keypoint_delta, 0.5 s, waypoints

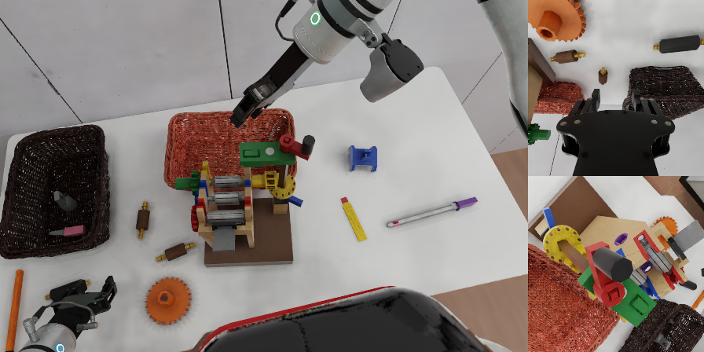R -22 417 311, -56 82 -9, -54 -45 -71, 34. L -298 654 110, -5 75 66, -99 6 -13, 43. Camera 792, 0 89 45, 100 0 0

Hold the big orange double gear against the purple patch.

R490505508479490487476471491 L567533469501492509492493508
